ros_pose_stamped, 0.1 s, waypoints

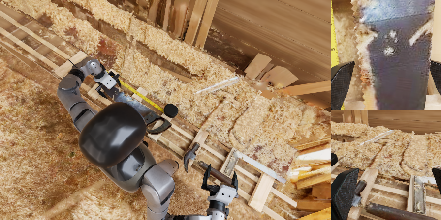R 163 -282 209, 89 36 -29, 36 -93 -4, 82. L 161 299 33, -6 -47 -88, -100 4 5, 82. Camera 41 -133 952, 22 18 -96, 63 -77 0
right_pose: {position: {x: 0.1635, y: -0.2819, z: 0.2085}, orientation: {x: -0.793, y: -0.136, z: -0.581, w: 0.126}}
right_gripper: {position: 0.0822}
left_pose: {position: {x: 0.1612, y: 0.2989, z: 0.0329}, orientation: {x: 0.677, y: -0.694, z: 0.151, w: 0.192}}
left_gripper: {position: 0.0822}

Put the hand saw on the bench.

right_pose: {position: {x: 0.1635, y: -0.2819, z: 0.2086}, orientation: {x: -0.792, y: -0.136, z: -0.581, w: 0.126}}
left_pose: {position: {x: 0.1629, y: 0.3004, z: 0.0351}, orientation: {x: 0.680, y: -0.691, z: 0.155, w: 0.187}}
